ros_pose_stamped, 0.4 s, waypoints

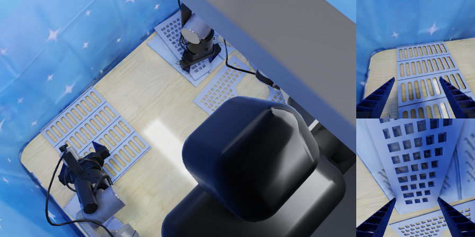R 407 -329 23, 0 0 -100, -30 -95 0, 92. L 441 203 111, 79 -15 -59, -17 -98 2, 102. Camera 89 97 1156, 19 -19 -96, -70 -71 0
right_pose: {position: {x: 0.4073, y: -0.3288, z: 0.0231}, orientation: {x: 0.988, y: -0.152, z: 0.002, w: 0.000}}
right_gripper: {position: 0.0915}
left_pose: {position: {x: 0.4406, y: 0.2030, z: 0.1105}, orientation: {x: 0.889, y: -0.072, z: 0.450, w: 0.049}}
left_gripper: {position: 0.1025}

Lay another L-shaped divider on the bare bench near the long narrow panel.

right_pose: {position: {x: 0.4071, y: -0.3271, z: 0.0230}, orientation: {x: 0.989, y: -0.149, z: 0.003, w: 0.000}}
right_gripper: {position: 0.0720}
left_pose: {position: {x: 0.4406, y: 0.2030, z: 0.1104}, orientation: {x: 0.889, y: -0.072, z: 0.450, w: 0.049}}
left_gripper: {position: 0.1034}
